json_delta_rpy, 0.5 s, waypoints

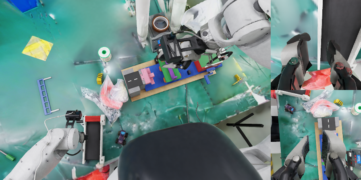R 381 -117 475, 0 71 -71, 100 0 0, 20. L 238 290 82, 1 0 -100, -23 -97 0, 25. Camera 193 25 1044, 21 -5 -98, -25 -97 0

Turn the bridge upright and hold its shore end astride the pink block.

{"right": {"position": {"x": 0.0, "y": 0.2, "z": 0.2}, "rotation": {"roll": 0.0, "pitch": 0.1, "yaw": 0.0}, "grip": 0.16}, "left": {"position": {"x": -1.7, "y": -2.1, "z": -47.9}, "rotation": {"roll": 0.0, "pitch": 0.6, "yaw": -0.5}, "grip": 0.21}}
